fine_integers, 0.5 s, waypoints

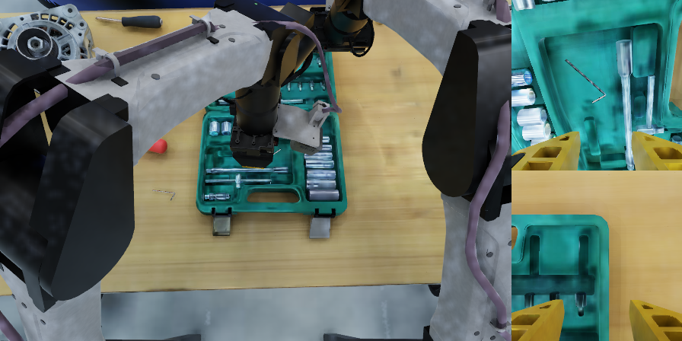R 544 -132 74, 45 -1 -89, 0 -100 1, 43. L 328 8 69, -2 2 -100, -99 11 3, 34. Camera 67 2 578, 40 1 -92, 0 -100 -1
54374,-13241,7431,30489,-3,7193,4313,32825,819,6873,20949,-23328,-451,3364

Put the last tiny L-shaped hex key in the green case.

54374,-13241,7431,30489,-3,7193,4404,27631,16469,6710,20956,-23314,-136,3400
